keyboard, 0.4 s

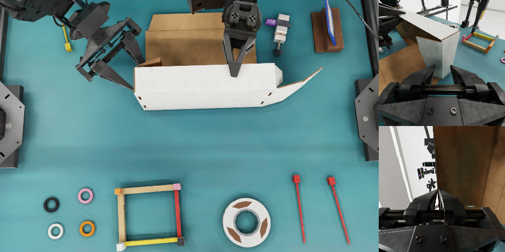R 82 614 242, -21 7 -98, 6 100 6, 3. L -113 687 251, 68 37 -63, -68 2 -73, 38. Camera 766, 0 98 21, 100 0 0

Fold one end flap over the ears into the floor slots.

R> x3 L> d8 s3 e10
